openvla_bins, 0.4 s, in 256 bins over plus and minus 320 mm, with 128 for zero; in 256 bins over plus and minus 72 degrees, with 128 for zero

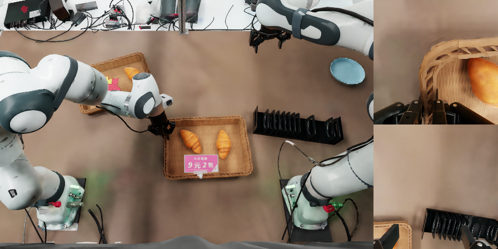R 328 -304 945, 18 46 87, 98 -15 -13, 88. L -100 60 1117, 20 70 69, 98 -13 -15, 13. Camera 1075, 0 -43 -90

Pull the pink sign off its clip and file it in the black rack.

92 156 133 137 140 126 254 128 128 128 128 128 128 0
